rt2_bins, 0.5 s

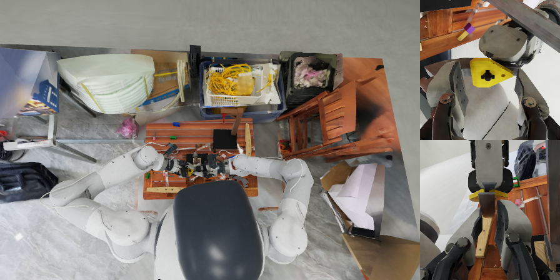R 276 84 149, -17 98 2, 93 17 -33, 13. L 281 109 167, -5 -75 -66, 36 -63 69, 54. Camera 73 3 1325, 30 1 -95, 4 -100 0

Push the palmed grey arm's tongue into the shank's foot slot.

0 138 103 121 129 112 122 255 129 146 143 128 128 128 144
